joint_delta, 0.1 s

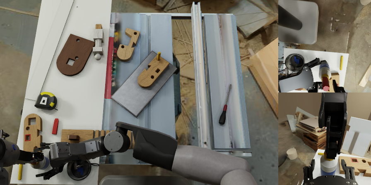R joints 43 0 -84 -73 36 4 28, 235 340 54, -21 94 -26, 97 22 0, 69. L joints -19 111 28 -129 12 -51 -62, 235 342 123, 0 1 -100, -12 99 1, 39. Camera 172 32 909, 33 0 -95, 1 -100 0

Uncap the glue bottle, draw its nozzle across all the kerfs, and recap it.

R500500500500500499500497 L500500500500500500500496
